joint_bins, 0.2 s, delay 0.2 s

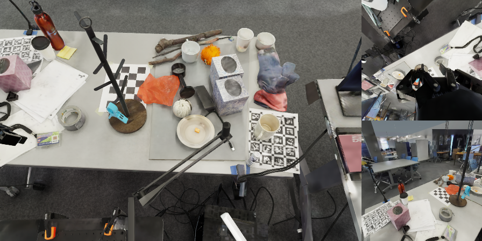R joints -8 -30 28 -147 0 125 51, 400 108 344, 15 -20 -97, 54 83 -9, 54. Camera 109 -359 997, 45 -1 -89, -2 -100 0

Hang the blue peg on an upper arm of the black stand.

112 142 142 135 109 128 159 160
